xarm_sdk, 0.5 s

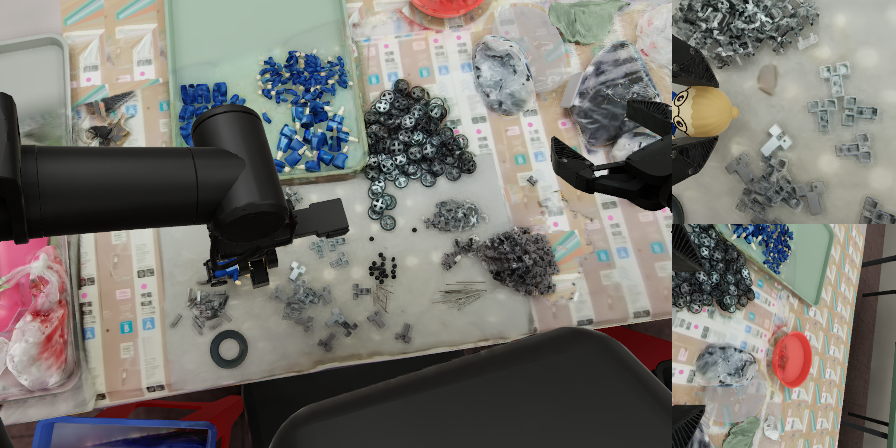R 370 -337 239, 79 20 -58, 26 -97 2, 108. L 305 138 40, 0 14 -99, -100 -8 -1, 46. Camera 157 35 853, 22 -4 -97, -20 -98 0
right.set_servo_cartesian([370.0, -336.9, 239.2, 178.0, -54.2, 16.5])
right.set_gripper_position(850)
left.set_servo_cartesian([305.5, 138.3, 39.7, -179.6, 8.0, -85.6])
left.set_gripper_position(361)

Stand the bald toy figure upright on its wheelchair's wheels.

left.set_servo_cartesian([307.3, 137.5, 59.3, -179.6, 7.7, -85.4])
left.set_gripper_position(311)
